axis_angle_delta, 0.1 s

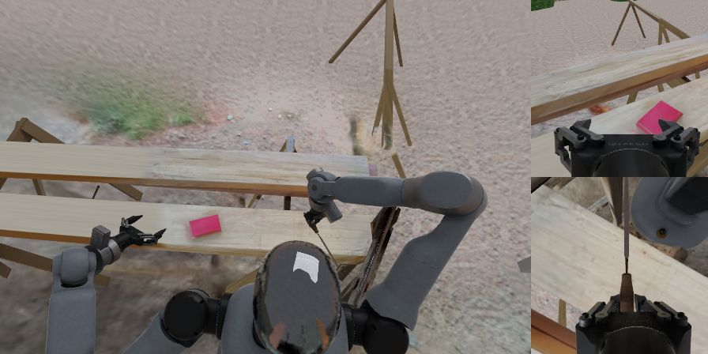R 389 -112 60, 2 -1 -100, -51 86 -2, 22. L 305 450 167, 74 -33 -58, -41 -91 0, 102. Camera -107 46 1150, 54 3 -84, 8 -100 1

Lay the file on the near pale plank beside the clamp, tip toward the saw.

right position: -0.6 0.4 -0.2; rotation: 0.04 0.05 1.00 21.5; gripper: 0.9
